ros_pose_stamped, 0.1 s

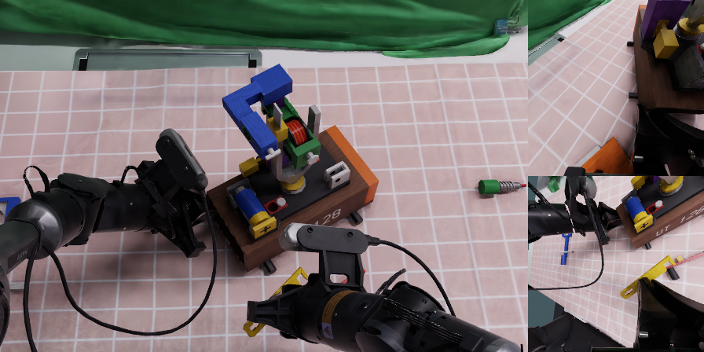R 256 0 114, 36 44 -82, 14 -90 -42, 14. L 420 102 35, 39 -60 -70, -84 -54 0, 7. Camera -1 14 861, 49 1 -87, 3 -100 0
right_pose: {position: {x: 0.2563, y: -0.0001, z: 0.1136}, orientation: {x: -0.954, y: -0.029, z: -0.193, w: 0.225}}
right_gripper: {position: 0.0143}
left_pose: {position: {x: 0.4203, y: 0.1025, z: 0.0346}, orientation: {x: 0.810, y: -0.442, z: 0.339, w: 0.183}}
left_gripper: {position: 0.0071}

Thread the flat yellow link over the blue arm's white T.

right_pose: {position: {x: 0.2789, y: 0.0054, z: 0.1486}, orientation: {x: -0.913, y: -0.014, z: -0.274, w: 0.301}}
right_gripper: {position: 0.0000}
left_pose: {position: {x: 0.4203, y: 0.1025, z: 0.0346}, orientation: {x: 0.811, y: -0.441, z: 0.339, w: 0.183}}
left_gripper: {position: 0.0000}
